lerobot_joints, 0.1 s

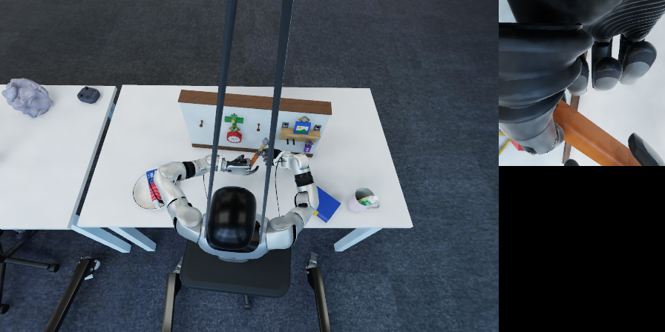R joints -45 -39 20 11 76 75 -12, 361 -50 162, 32 94 10, 65 -14 -75, 20, tips -40 76 128, -38 110 128, -32 75 77, -47 78 73, -57 81 60. L joints -71 50 -102 1 96 23 34, 328 -18 154, 79 -43 -43, -51 -85 -9, 63, tips 8 61 135, 6 139 130, 14 81 76, 29 84 75, 42 84 66. Camera -196 -47 1057, 48 3 -88, 9 -100 2
{"right_j1.pos": -45.4, "right_j2.pos": -39.0, "right_j3.pos": 20.3, "right_j4.pos": 11.1, "right_j5.pos": 75.9, "right_j6.pos": 74.8, "right_j7.pos": -11.6, "right_grip.pos": 24, "right_thumb_x.pos": -40.5, "right_thumb_y.pos": 76.3, "right_thumb_z.pos": 128.0, "right_index_x.pos": -38.4, "right_index_y.pos": 109.7, "right_index_z.pos": 127.7, "right_middle_x.pos": -32.5, "right_middle_y.pos": 75.1, "right_middle_z.pos": 77.3, "right_ring_x.pos": -47.2, "right_ring_y.pos": 78.0, "right_ring_z.pos": 73.1, "right_little_x.pos": -57.1, "right_little_y.pos": 80.8, "right_little_z.pos": 60.0, "left_j1.pos": -71.1, "left_j2.pos": 50.2, "left_j3.pos": -101.5, "left_j4.pos": 1.2, "left_j5.pos": 96.0, "left_j6.pos": 23.0, "left_j7.pos": 34.2, "left_grip.pos": 74, "left_thumb_x.pos": 8.3, "left_thumb_y.pos": 60.9, "left_thumb_z.pos": 135.5, "left_index_x.pos": 5.6, "left_index_y.pos": 138.8, "left_index_z.pos": 130.3, "left_middle_x.pos": 13.9, "left_middle_y.pos": 81.5, "left_middle_z.pos": 76.5, "left_ring_x.pos": 29.1, "left_ring_y.pos": 83.9, "left_ring_z.pos": 74.8, "left_little_x.pos": 42.4, "left_little_y.pos": 84.5, "left_little_z.pos": 66.2}

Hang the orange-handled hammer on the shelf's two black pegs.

{"right_j1.pos": -30.8, "right_j2.pos": -39.7, "right_j3.pos": 11.7, "right_j4.pos": -6.0, "right_j5.pos": 82.6, "right_j6.pos": 72.0, "right_j7.pos": -24.5, "right_grip.pos": 0, "right_thumb_x.pos": -40.4, "right_thumb_y.pos": 76.3, "right_thumb_z.pos": 128.0, "right_index_x.pos": -38.4, "right_index_y.pos": 109.7, "right_index_z.pos": 127.7, "right_middle_x.pos": -32.4, "right_middle_y.pos": 75.1, "right_middle_z.pos": 77.3, "right_ring_x.pos": -47.2, "right_ring_y.pos": 78.0, "right_ring_z.pos": 73.1, "right_little_x.pos": -57.0, "right_little_y.pos": 80.8, "right_little_z.pos": 59.9, "left_j1.pos": -73.1, "left_j2.pos": 60.4, "left_j3.pos": -101.6, "left_j4.pos": -7.6, "left_j5.pos": 93.3, "left_j6.pos": 20.9, "left_j7.pos": 35.5, "left_grip.pos": 79, "left_thumb_x.pos": 8.5, "left_thumb_y.pos": 61.7, "left_thumb_z.pos": 135.4, "left_index_x.pos": 5.6, "left_index_y.pos": 138.7, "left_index_z.pos": 130.3, "left_middle_x.pos": 13.9, "left_middle_y.pos": 81.5, "left_middle_z.pos": 76.4, "left_ring_x.pos": 29.1, "left_ring_y.pos": 83.9, "left_ring_z.pos": 74.8, "left_little_x.pos": 42.4, "left_little_y.pos": 84.5, "left_little_z.pos": 66.2}
